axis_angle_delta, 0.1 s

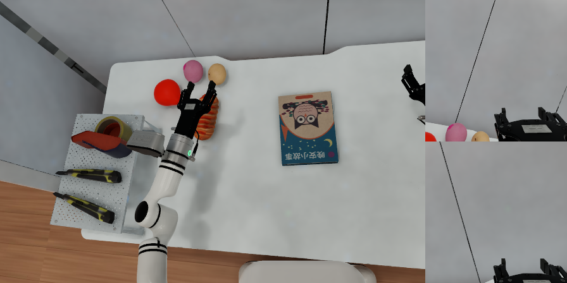R 531 -253 182, 98 16 -15, 12 -97 -22, 63. L 510 241 209, 97 -23 -5, -20 -92 35, 63. Camera 150 -2 919, 29 26 -92, 6 -96 -26

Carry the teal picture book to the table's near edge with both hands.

right position: -1.5 1.4 -0.3; rotation: 0.03 0.82 0.57 6.0
left position: -1.5 -1.2 -0.7; rotation: 0.36 0.85 -0.37 5.8
